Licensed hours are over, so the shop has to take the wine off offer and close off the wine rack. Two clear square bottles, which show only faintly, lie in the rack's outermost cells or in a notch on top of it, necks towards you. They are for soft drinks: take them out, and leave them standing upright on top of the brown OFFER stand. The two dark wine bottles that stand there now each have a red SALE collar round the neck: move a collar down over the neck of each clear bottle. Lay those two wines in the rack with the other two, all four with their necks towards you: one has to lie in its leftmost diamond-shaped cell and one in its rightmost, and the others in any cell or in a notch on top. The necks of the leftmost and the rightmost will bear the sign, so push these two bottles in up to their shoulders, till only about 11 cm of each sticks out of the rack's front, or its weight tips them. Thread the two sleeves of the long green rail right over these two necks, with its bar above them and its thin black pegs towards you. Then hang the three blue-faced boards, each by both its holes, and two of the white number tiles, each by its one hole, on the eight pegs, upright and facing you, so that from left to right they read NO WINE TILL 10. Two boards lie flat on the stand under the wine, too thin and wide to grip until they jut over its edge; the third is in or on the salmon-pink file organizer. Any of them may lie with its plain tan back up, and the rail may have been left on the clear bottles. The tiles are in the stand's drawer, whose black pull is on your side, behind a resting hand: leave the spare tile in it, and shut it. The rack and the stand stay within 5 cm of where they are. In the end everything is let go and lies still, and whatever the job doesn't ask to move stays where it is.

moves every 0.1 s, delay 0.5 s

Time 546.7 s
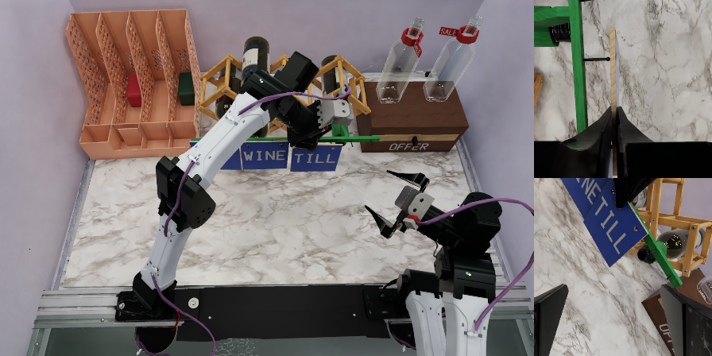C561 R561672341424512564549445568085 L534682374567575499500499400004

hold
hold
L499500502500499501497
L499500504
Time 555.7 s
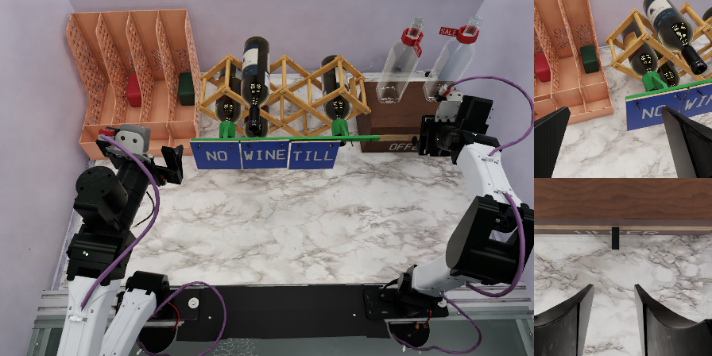C561 R610703392498571570600500502037 L449650357520503598598502480085

L499494501503499498500
L499494501503499498500
L499494501503499498500
L499494501503499498500
L499494501503499498500
R500505504 L499494501503499498500
R500510509 L499495500503499498500
R501511522502501499500 L500496500
R502513535503501499500 L500498500
R502520538
R501520538
R499515533504500498500
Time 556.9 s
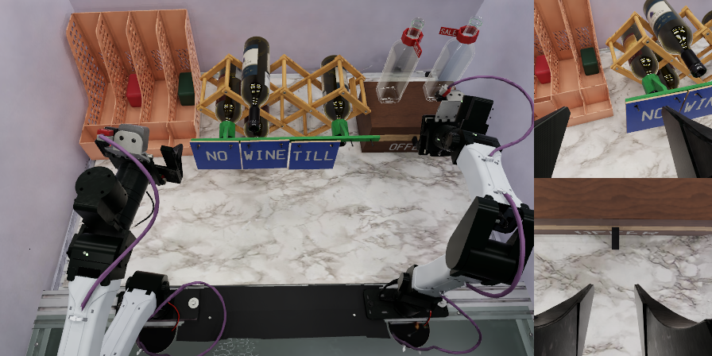C561 R610703392498571571600500502037 L449649357520501598598501480085

R499511531504500498500
R500507526504500498500
R500504522503500498500
R499502516503500498500
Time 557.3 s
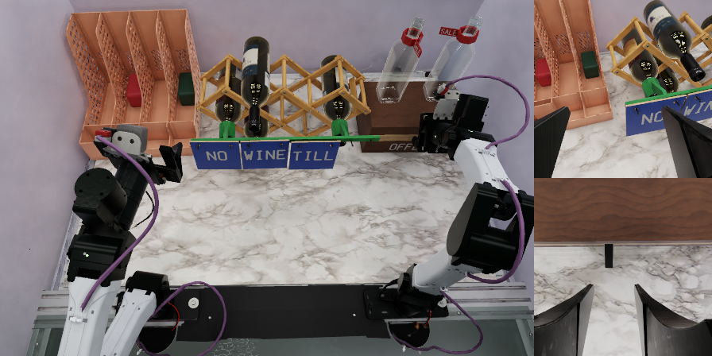C561 R611709398499571570600501500037 L449648357519499598598501481085

R498501513
R496506507500499499500
R495512501498499500500
R495513500497499500463
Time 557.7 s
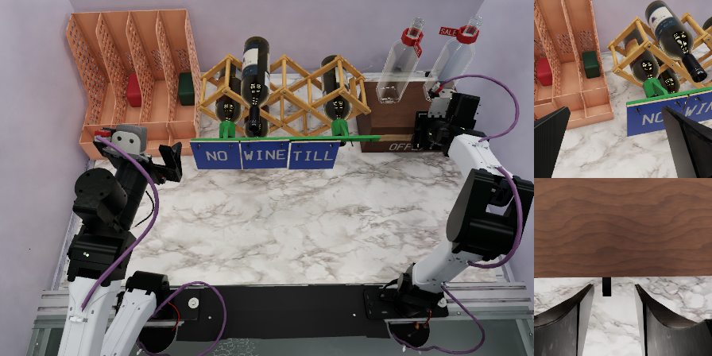C561 R612712403500570571600500500037 L449648358519500598598501481085

R495513500497499500463
R495512500497499500477
R500512501498500499493
R500512501498500499493
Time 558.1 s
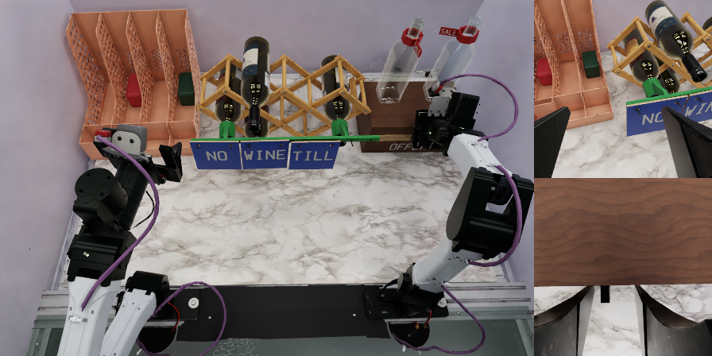C561 R612712404500570572600500500037 L449648358519500598598500481085

R499512501498500499493
R499512501
R499512501
R499512501
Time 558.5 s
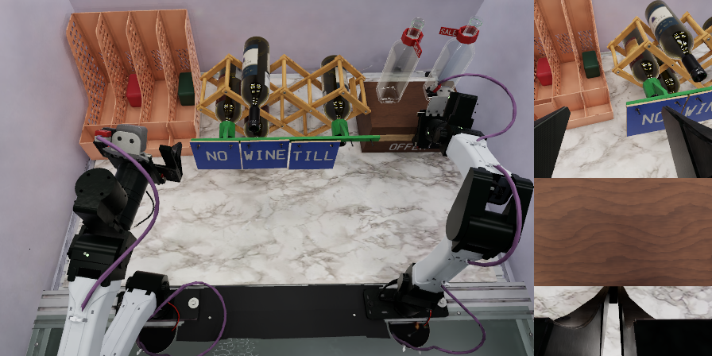C561 R610712404498570572600501501008 L449648358519500598598500481085

R499512501
R500512500
R501512500
R501512500
R501512500
R504510495498501497493
R507509489499501496493
R506510479499500497493
R503510469
R502511461497499498493
R502511457495499499493
R501513455494499500493
R500515453493499500493
R500515452492499500493
R500516452492499500493
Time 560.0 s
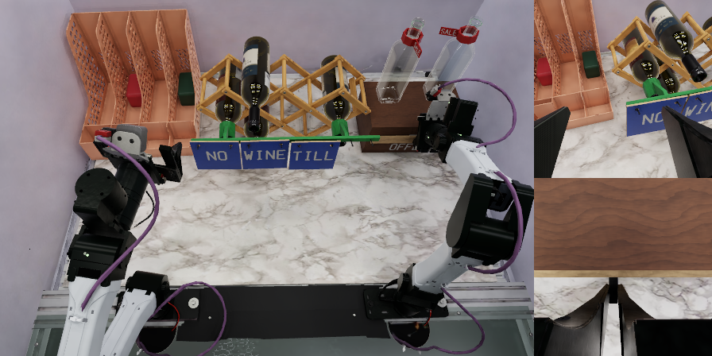C561 R610711398499567574600500501008 L449648358519500598598500481085

R500516457492499500493
R499516459492499500493
R499516468492499500493
R499516474492499500493
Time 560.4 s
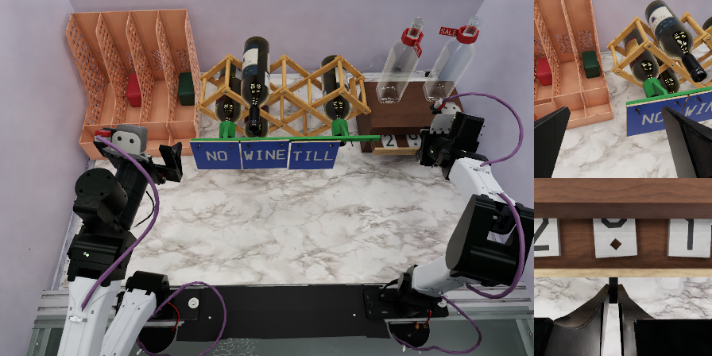C561 R610711387499567575600500501008 L449648358519500598598500481085

R499516481492499500493
R499515483492499500493
R499514486493500501493
R498513488493500501493
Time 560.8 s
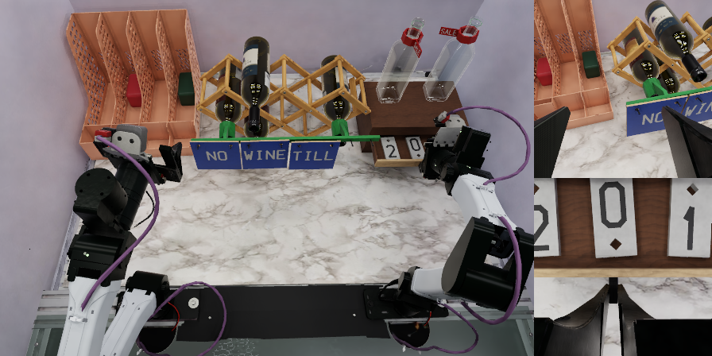C561 R610711380499567575600500501008 L449648358519500598598500481085

R498513487493500501529
R498513487493500501529
R498513487493500501526
R499510490495500501500
R499509492495499501500
R499507493496499500500
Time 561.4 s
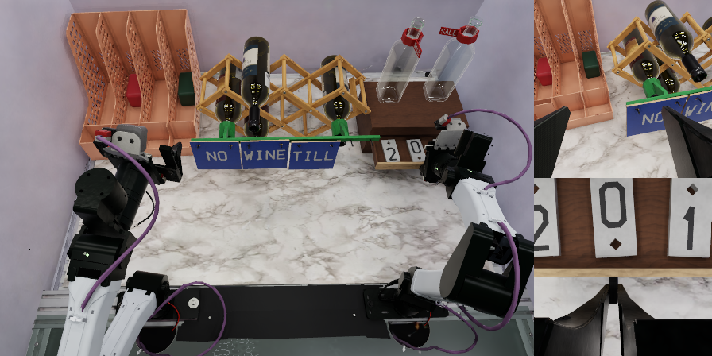C561 R610711379499567575600500501010 L449648358519500598598500481085

R500505495
R500504496
R500504497
R500504497
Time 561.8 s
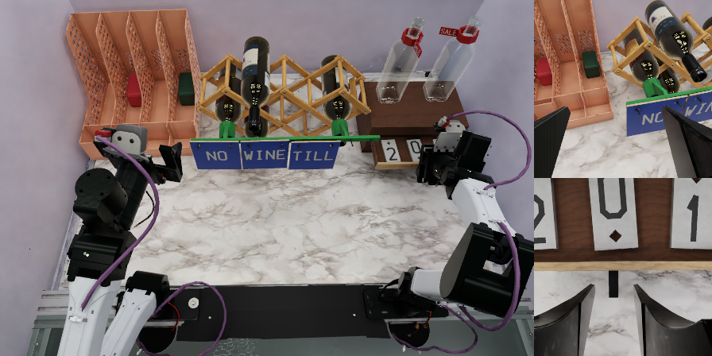C561 R610713377499569572600500500036 L449648358519500598598500481085

R500504497
R500504497
R500504497
R500504497
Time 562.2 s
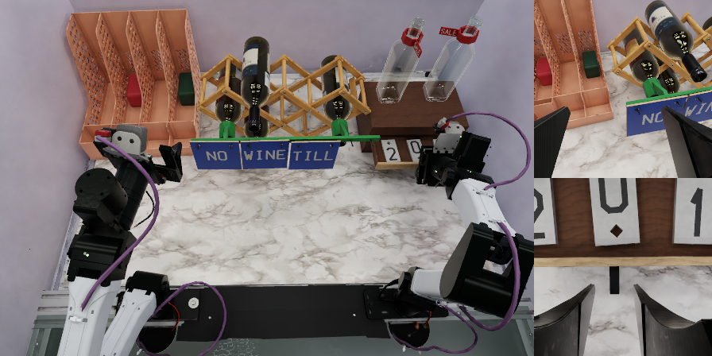C561 R610714377499570571600501500036 L449648358519500598598500481085

R500503497
R500503498
R500503498
R500502499
R500502499
R500502499
R501502499
R500502499
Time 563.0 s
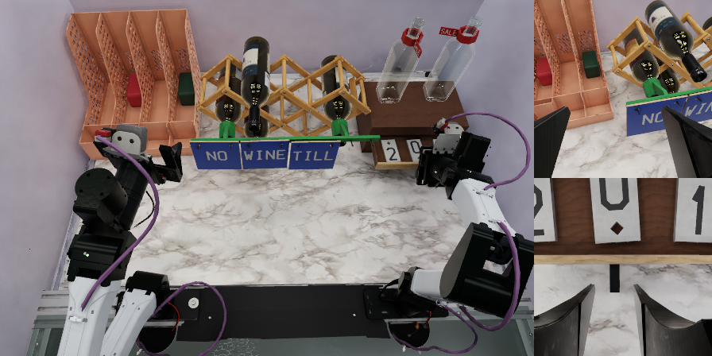C561 R610714376499571571600500501036 L449648358519500598598500481085

hold
R500502499
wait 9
R502487500503501500500
R503474500505501499500
R506471494500502501500
R508467491495502502500
R523463504485503503513
R534465515476503504514
R538475527470501502513
R533487526467499501500
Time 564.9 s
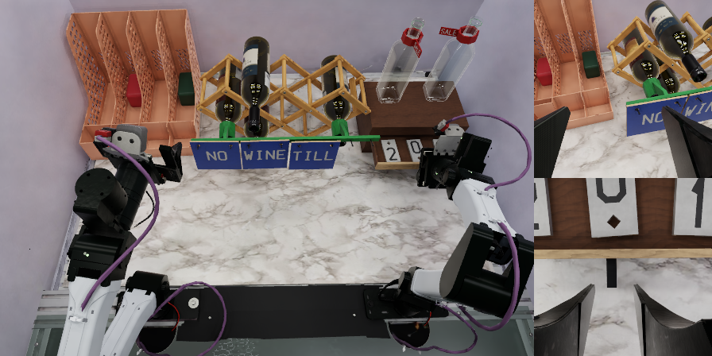C561 R611714374500573569600501500036 L449648358519500598598500481085

R520494513471498500500
R512493506476497499500
R504492495483498499500
R499490493489498499500
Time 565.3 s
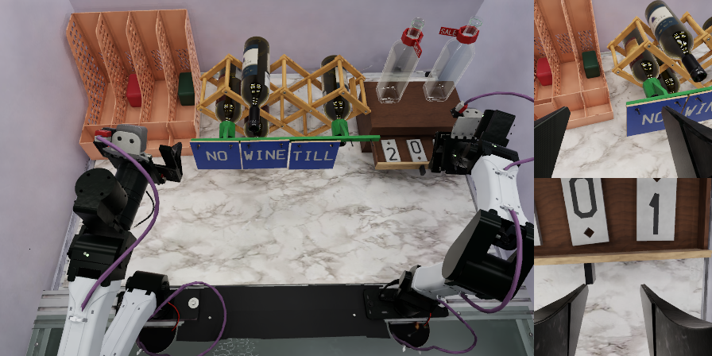C561 R622703382501582557600502495050 L449648358519500598598500481085

R495492493493498500500
R494492496496498500500
R495492500
R495492502
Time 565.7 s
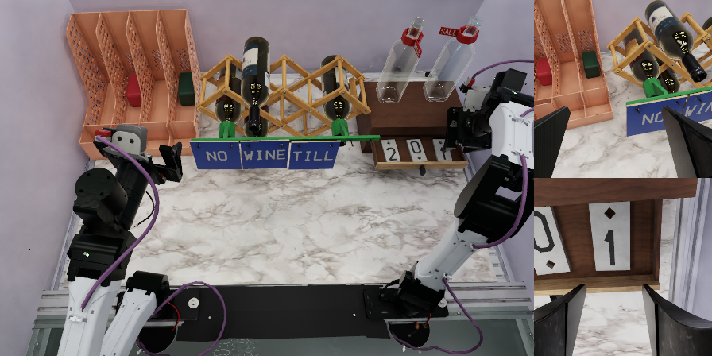C561 R630703389501593536600501495052 L449648358519500598598500481085

R495492503
R496492504
R496492505
R496492505
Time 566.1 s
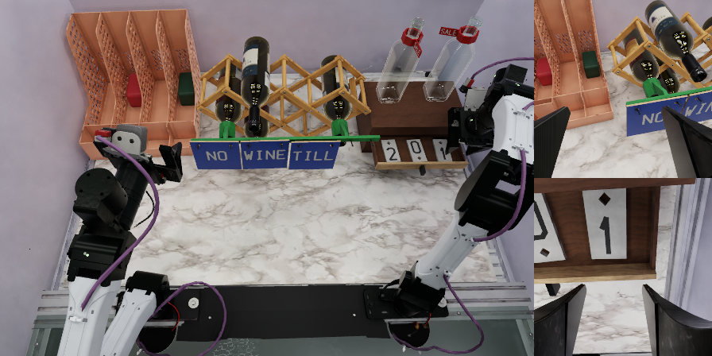C561 R630703386500595530600501495052 L449648358519500598598500481085

R496492505
R496491505
R496491505
R496492504
R497495503
R497495502
R497495502
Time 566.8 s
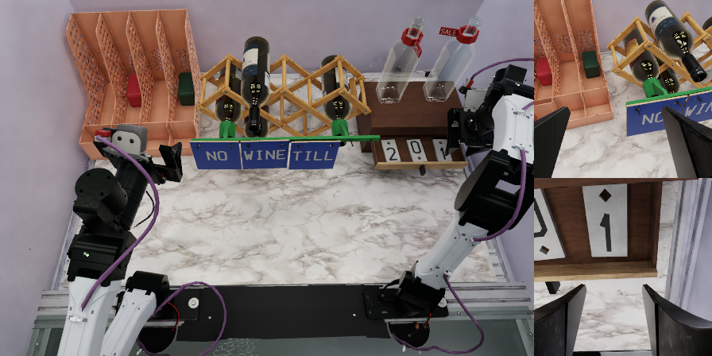C561 R630703386500596529600501496052 L449648358519500598598500481085

R497495502
R497495502
R497495502
R497495502
R498495503
R499496502
R500498501
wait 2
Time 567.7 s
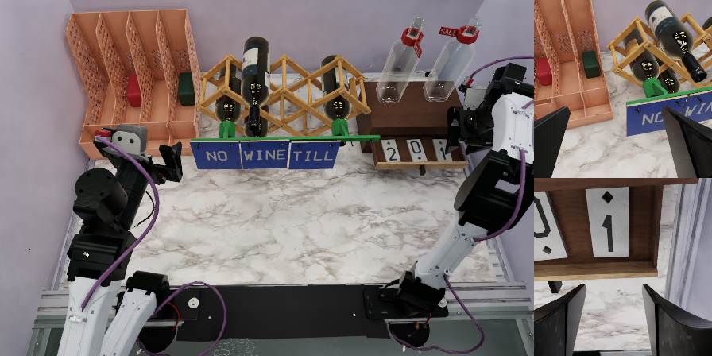C561 R629702386500596529600501496052 L449648358519500598598500481085

R499508501
R498517501499500500500
R497526504
R496534507499501501500
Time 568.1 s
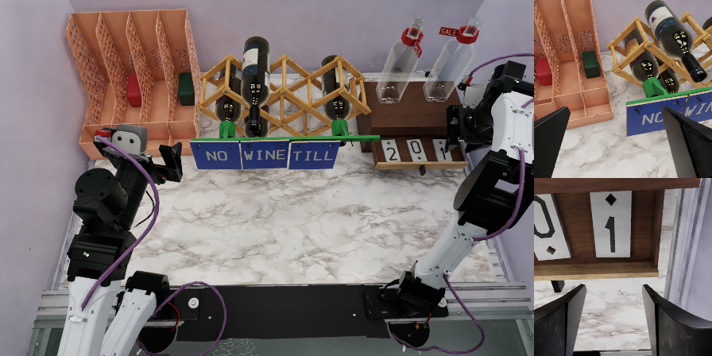C561 R629701387500595530600501497052 L449648358519500598598500481085

R498534510
R500533512
R501531511
R500529509502503500500
R501520510502502500500
R502511511503501499500
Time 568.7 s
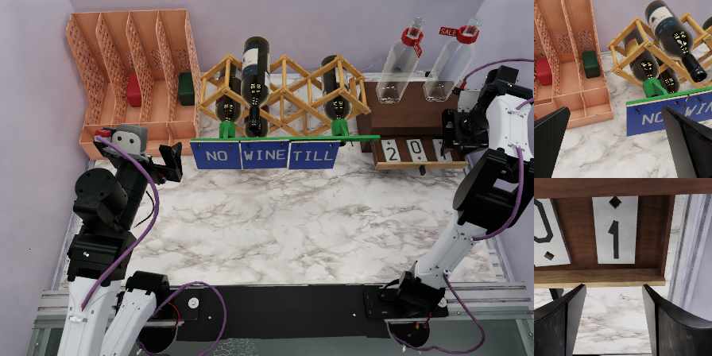C561 R628707388500596528600501498052 L449648358519500598598500481085

R503505510
R502501508
R502500506
R502500506
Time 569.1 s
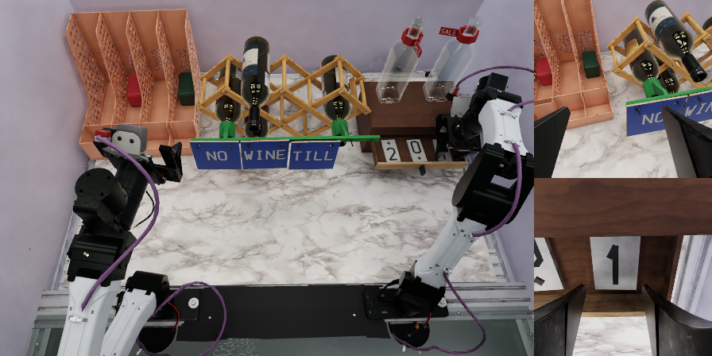C561 R628714390500596528600501499052 L449648358519500598598500481085

R502500506
R502500506
R502500506502502500460
R502500506502501500460
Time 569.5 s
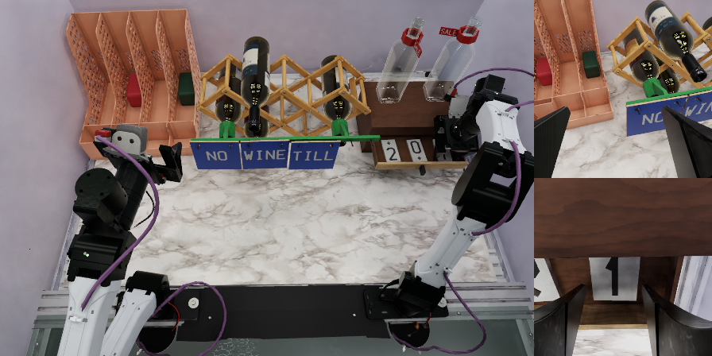C561 R628716391500596529600500499052 L449648358519500598598500481085

R501500505502501500460
R501500505502501500462
R501500504502501500462
R501500504502502500462
R501494503
R501488501
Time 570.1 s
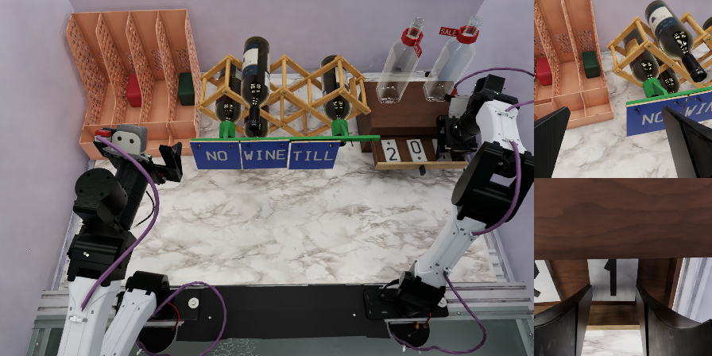C561 R628716391500596529600500499039 L449648358519500598598500481085

R501476497
R501465492
R500461488
R500461486
R498467487
R499470490
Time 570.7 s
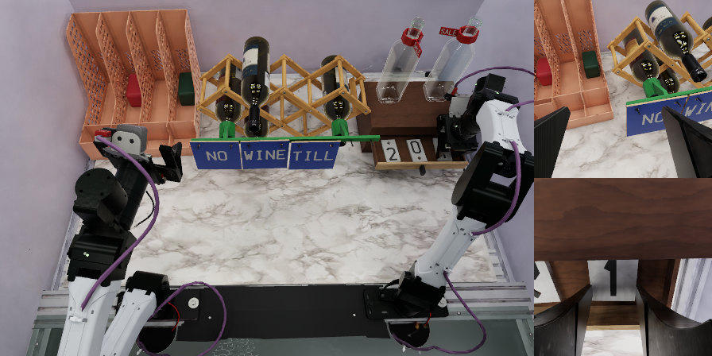C561 R629714392500595530600500499039 L449648358519500598598500481085

R499477491
R500482492
R500484494
R501484495503501500490
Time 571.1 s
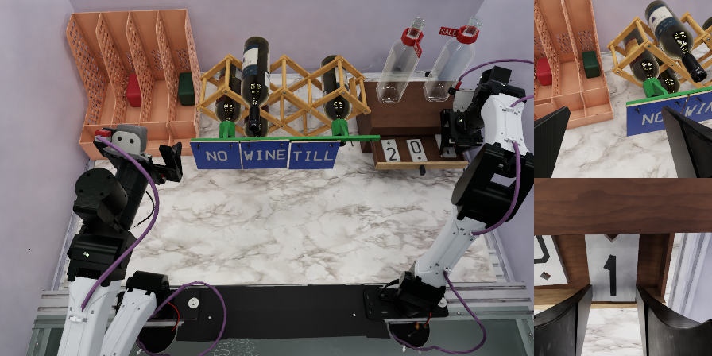C561 R628707391500596528600500499039 L449648358519500598598500481085

R501484496503501500490
R501484496503501500490
R502484497504501500490
R502485497504501500490
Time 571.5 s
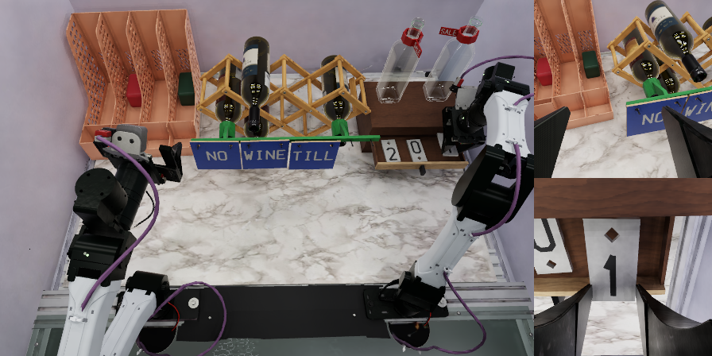C561 R628706389500596527600501499039 L449648358519500598598500481085

R502485497503501500490
R502485497503501500490
R502485497504501500490
R502487496503501500490
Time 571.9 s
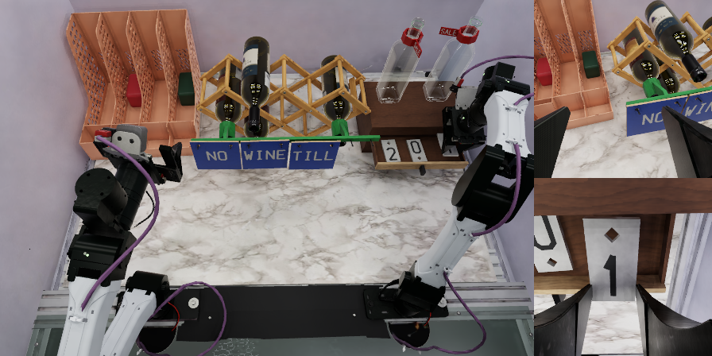C561 R628705389500596527600501499039 L449648358519500598598500481085

R501488496503501500490
R501488496503501500490
R501488496503501500490
R501488496503501500490
R501488496503501500490
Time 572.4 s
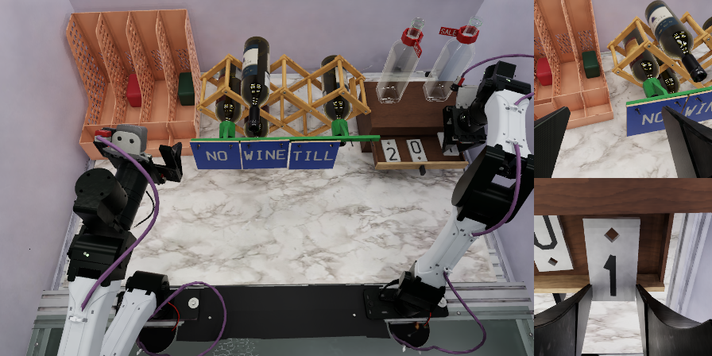C561 R628705389500596528600501499039 L449648358519500598598500481085

R501488496503501500490
R501491496
R500496497
R499502498
R498506499
R498506499
R498506499
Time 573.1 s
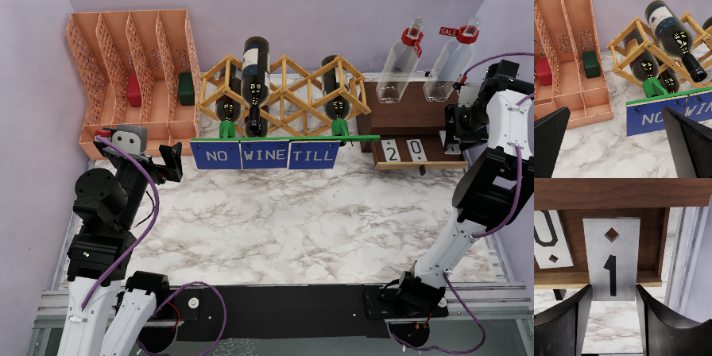C561 R628701389501595531600499498039 L449648358519500598598500481085

R498506499
R492506497498499498490 L505502498500501500500
R486506494499498496490 L511504497500503500500
R471497489502496487490 L527510492501506499500
R460484488508494479490 L537517490501508499500
R450470485517493470490 L551523486501510498500
R449463482525494466490 L554523485502509498500
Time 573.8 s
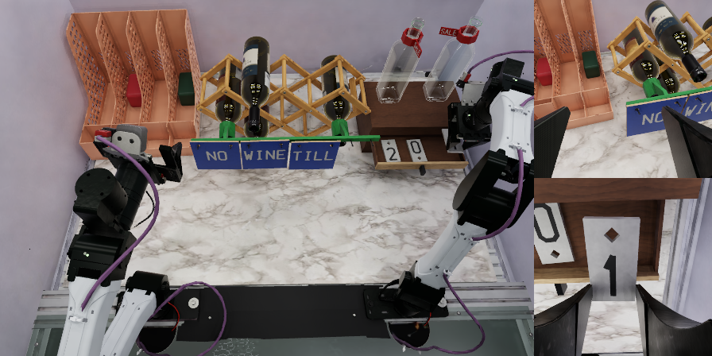C561 R628700389501595531600500498039 L449648357519500598598500481085

R461472475533500468490 L555522486503507497500
R472482472538504473490 L554520488504505496500
R481493474542508482490 L555519490505504495500
R482494480544509488490 L557517491505505495500
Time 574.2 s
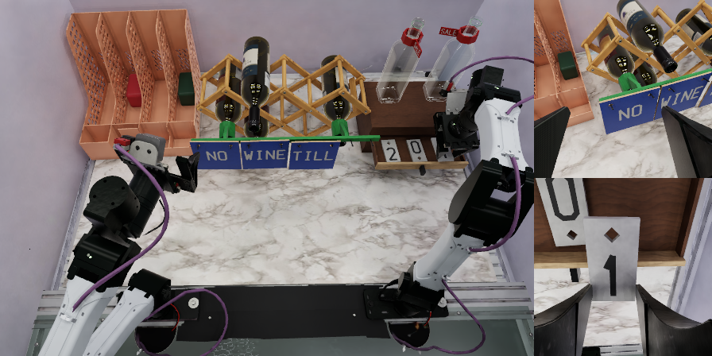C561 R615699381509594533599487508039 L464653353536500593593500464085

R475491489546507495490 L558515490506506494500
R468488494547505499490 L559510489506508493500
R461485501546503505490 L553505489506508492500
R456483505544502510490 L547502490506508492500
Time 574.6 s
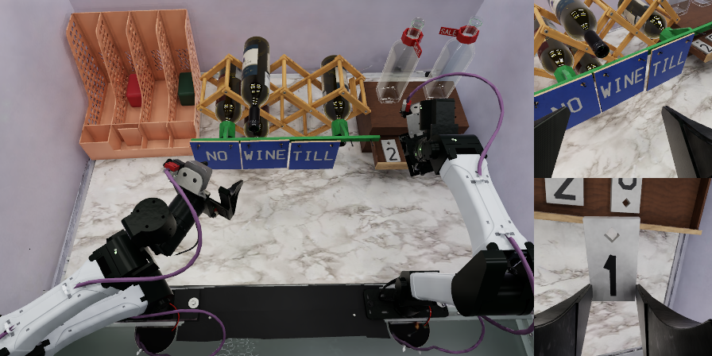C561 R599695364528572563590458508039 L489665344554500584584501446085

R449479510541499517490 L534496492505506491500
R442476512539496522490 L525493494505505492500
R441474503536492529490 L515493496504503494500
R442471494533489534490 L508495498503502496500
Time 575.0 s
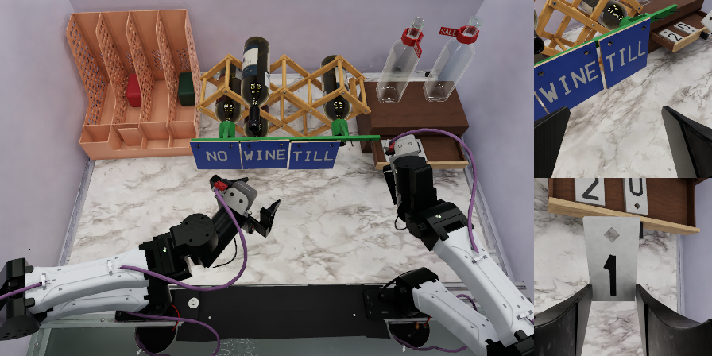C561 R588696359524545586589454500039 L507674340562500578578503438085

R456473495526491532490 L504497499
R471476501520494529490
R487481512513499522490 L501503499
R495490518509501514490 L501504499
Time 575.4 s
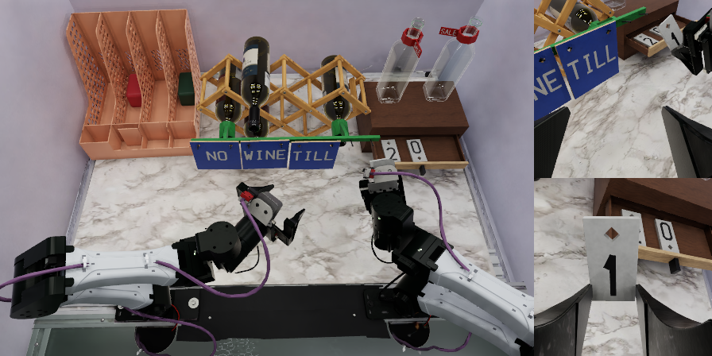C561 R569694360507516598594467499039 L516675338566494575575500434085

R498492516506501510490 L501505499
R497491511505499509490 L501505499501501503500
R495490504504498508490 L501505499501501503500
R495492502503498507490 L501505499501501503500
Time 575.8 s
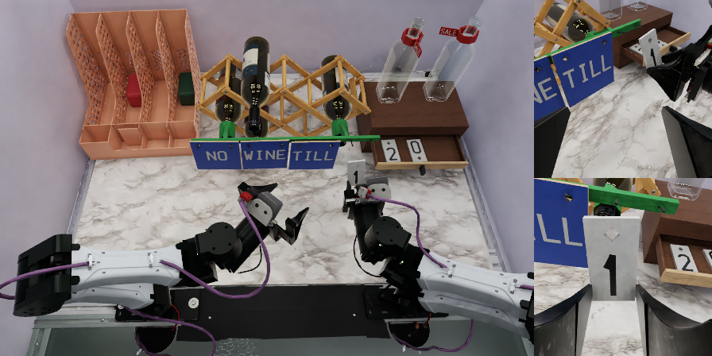C561 R557690359494497600599490505039 L517673338566490574574498433085

R496495501502499506490 L501505499501501503500
R496496502502499505490 L501505499501501503500
R497496502502500505490 L501505499
R497496502502500505490 L501505499
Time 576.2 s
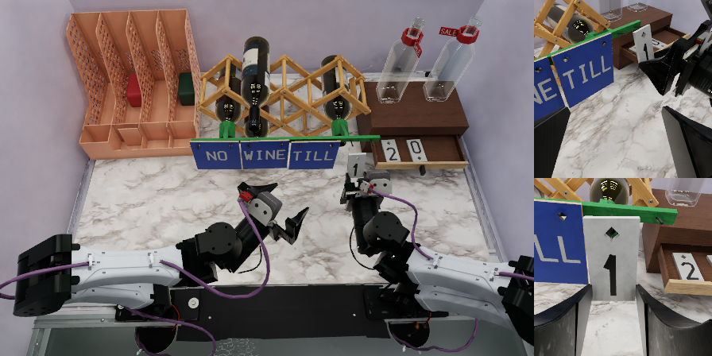C561 R557689363496494600600493504039 L517673338566490574574498433085

R497497502502500504490 L502504499
R498498502501500504490 L502503499
R498499502501500504490 L502501499
R498500501501500503490 L501501499
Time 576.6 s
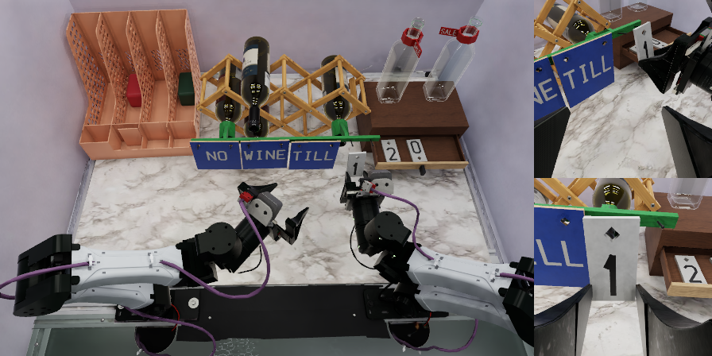C561 R557689363495493600600494504039 L517673338566490574575499433085

R497500501501500503490
R497500501501500503490
R497500501
R497501501
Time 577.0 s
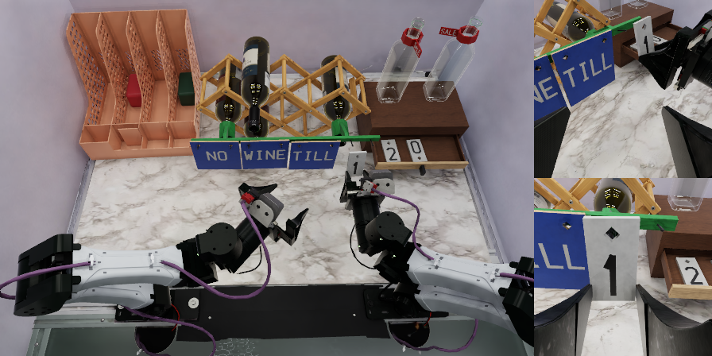C561 R557688363495492600600495504039 L517674338567491574574500433085

R498501501
R498501501
R498501501
R497501501
R497501501
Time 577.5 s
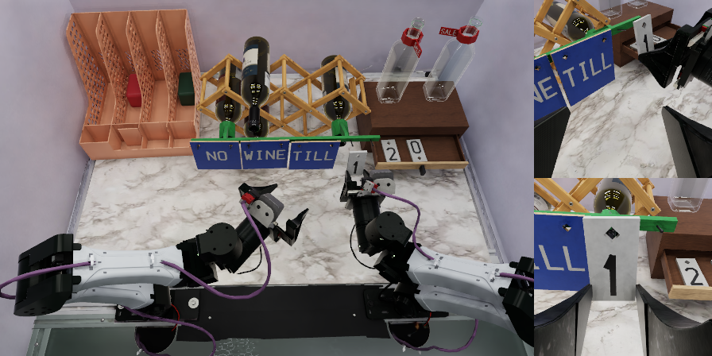C561 R557688363495492600600496504039 L517674338567491574574500433085

R498501501
R498501501
R498501501
R498501501
R497501501
R498501501
R498501501
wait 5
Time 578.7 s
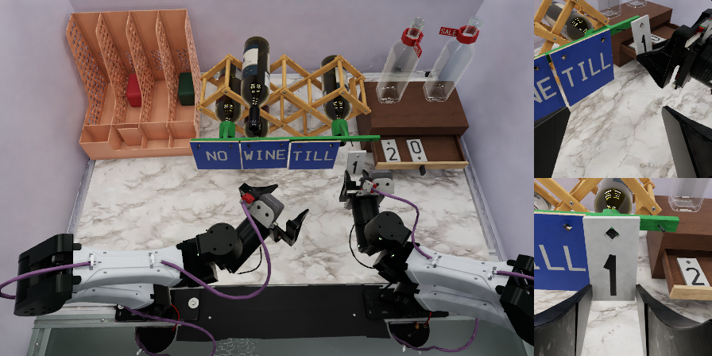C561 R556688363495492600600496504039 L517674338567491574574500433085

hold
hold
hold
hold
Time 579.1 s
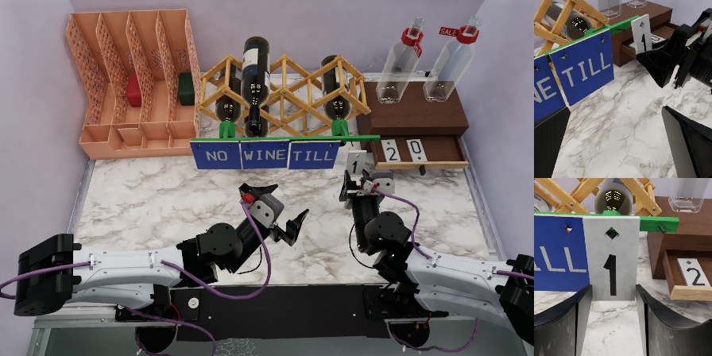C561 R556688363495491600600497504039 L517674338567491574574500433085

hold
hold
R501500503
R501500506500502500490
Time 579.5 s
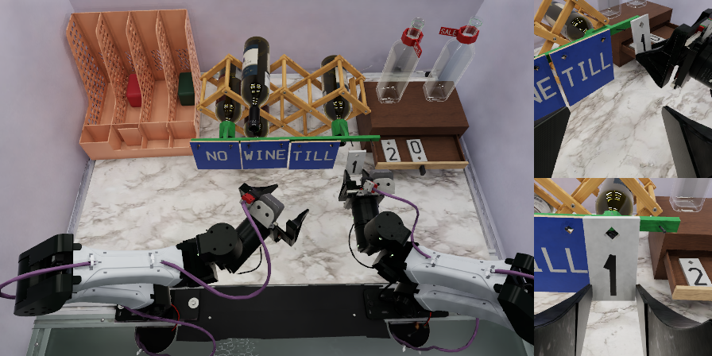C561 R556688363495491599600498504039 L517674338567491574574500433085

R501503511
R500504516
R499503518
R497501517503500503490
R495498515504499504490
R494495513504499504490
R495490510505498505490
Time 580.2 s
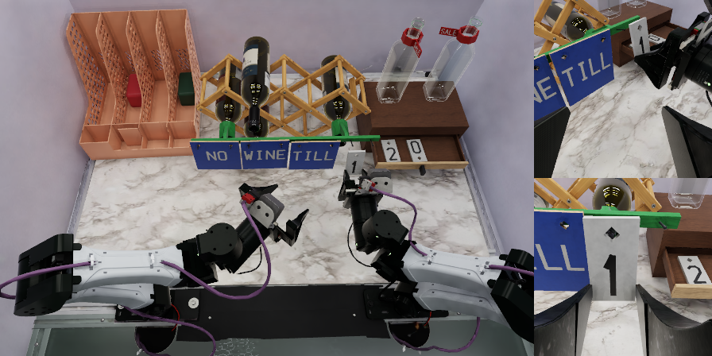C561 R557691366498493600600495502039 L517674338567491574574500433085

R496487509505498505490
R496486507505498505490
R496487505504499504490
R496489504503499503490
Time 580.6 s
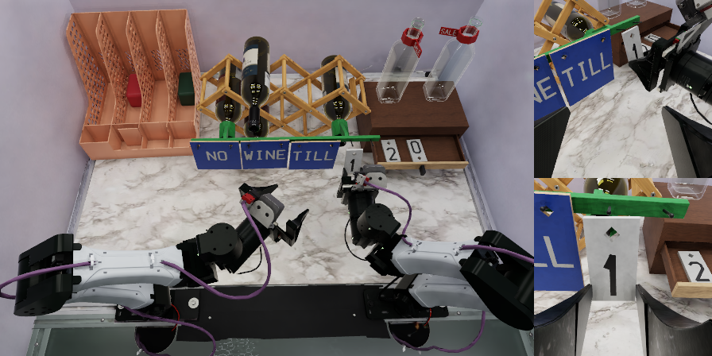C561 R557696370499495600600494501039 L517674338567491574574500433085

R497489504503499502490
R497490504503499502490
R497490504503499502490
R497490503502500502490
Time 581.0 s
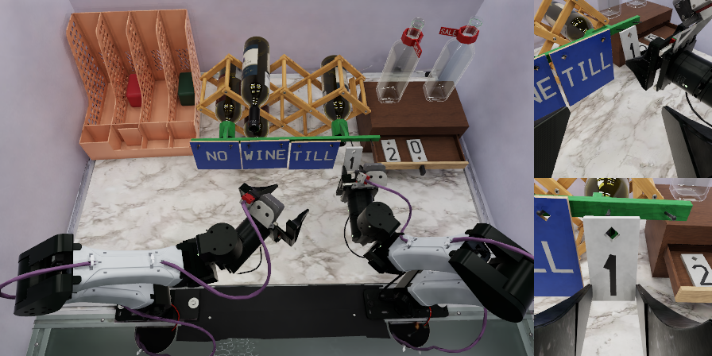C561 R557695371498493600600496502039 L517674338567491574574500433085

R498491503
R498491503
R498491503
R498491503
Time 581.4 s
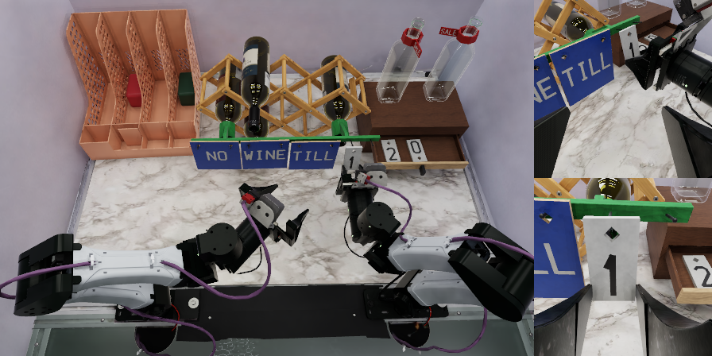C561 R557695371498492600600497502039 L517674338567491574574500433086

R498492503
R498493503
R499496502
R500498501
R500498501
R500498501
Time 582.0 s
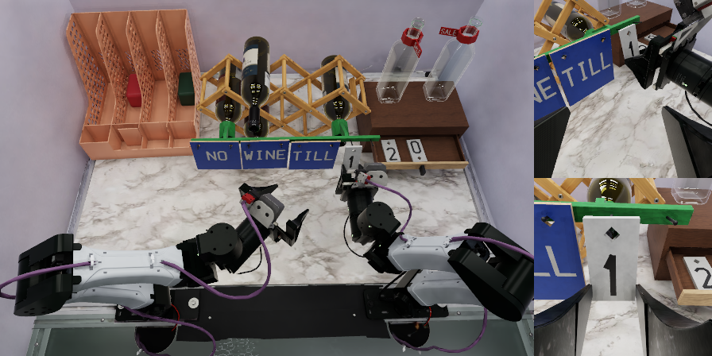C561 R556694372498491600600498502039 L517674338567491574574500433086

R500498501
R500498501
R500498501
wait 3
R501499502501500501490
R501498504502499501490
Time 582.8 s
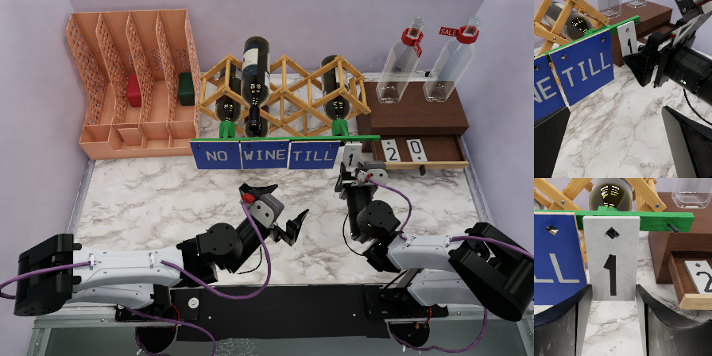C561 R556693372498491600600498502039 L517674338567491574574500433086

R501499505
R499500505
R497502505
R497503504
R497504505
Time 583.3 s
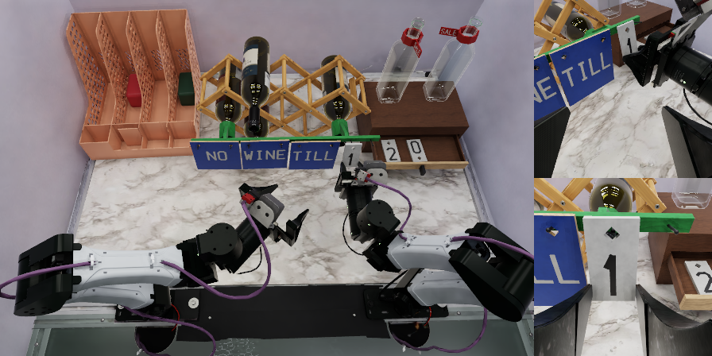C561 R556693372498491600600498501039 L517674338567491574574500433086

R498501505
R498500505
R498500504
R498500503
